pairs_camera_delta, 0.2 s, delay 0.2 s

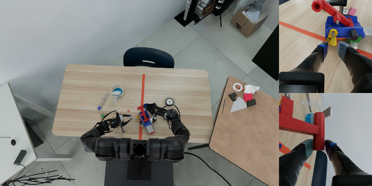R 39 93 1249, -92 -31 24, -7 -47 -88, 19. L -67 175 1257, 89 -26 37, 39 87 -30, 15. Camera 1324, -1 -35 -94

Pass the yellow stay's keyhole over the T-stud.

R: position x=+0 y=+0 z=+0 grip=-19 | L: position x=-2 y=+2 z=-1 rotation rx=-0.3 ry=+0.4 rz=-0.2 grip=+1
